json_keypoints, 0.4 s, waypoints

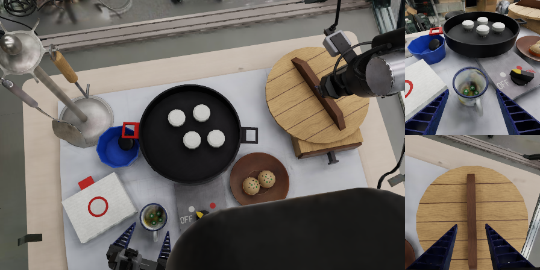R 446 -330 153, 40 14 -90, 35 -94 0, 49. L 171 144 92, 83 -37 -41, -41 -91 1, 79. Camera 140 26 967, 26 -4 -96, -16 -99 0
{"right": {"points": [398.0, -346.9, 261.7, 434.1, -297.2, 153.0, 458.1, -361.9, 153.3]}, "left": {"points": [71.8, 188.6, 141.5, 151.2, 98.5, 92.2, 191.6, 189.3, 91.6]}}

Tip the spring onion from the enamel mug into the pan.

{"right": {"points": [397.7, -346.9, 262.0, 433.7, -296.9, 153.3, 457.9, -362.2, 153.6]}, "left": {"points": [98.2, 178.0, 125.1, 186.1, 106.1, 76.1, 210.2, 160.5, 75.8]}}
